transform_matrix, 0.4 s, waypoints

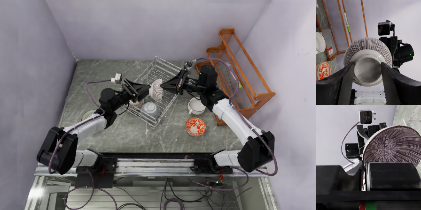R 287 -24 341, 38 91 -15, 10 -20 -97, 4. L 303 50 288, 64 -76 10, -16 0 99, 48. Camera -189 29 957, 52 -4 -86, 0 -100 4
right matrix: 0.921 0.099 0.378 0.287 -0.354 -0.200 0.914 -0.024 0.166 -0.975 -0.149 0.341; gripper: 0.004
left matrix: 0.749 -0.159 0.644 0.303 0.652 -0.002 -0.759 0.050 0.122 0.987 0.102 0.288; gripper: 0.048

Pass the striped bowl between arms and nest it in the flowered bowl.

right matrix: 0.911 0.079 0.406 0.293 -0.384 -0.202 0.901 -0.024 0.153 -0.976 -0.154 0.341; gripper: 0.000
left gripper: 0.066
